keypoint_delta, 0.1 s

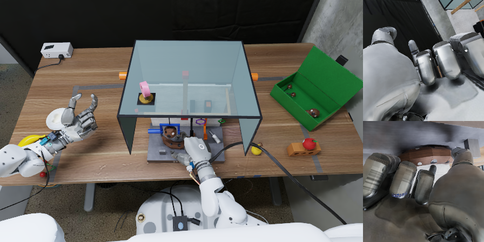R -23 810 369, -49 80 35, -33 20 -92, 40, tips -65 -140 231, -63 -189 231, -28 -145 132, -7 -147 129, 13 -153 122. L -323 627 471, 45 -83 33, 79 54 29, 30, tips -67 148 218, -68 187 219, -33 152 123, -12 153 120, 8 160 113. Camera 868, 0 86 51, 100 0 0

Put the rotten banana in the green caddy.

R496506504501497505498499496t500500500i500500500 L500500500504502501496498499t500500500i500500500r500500500
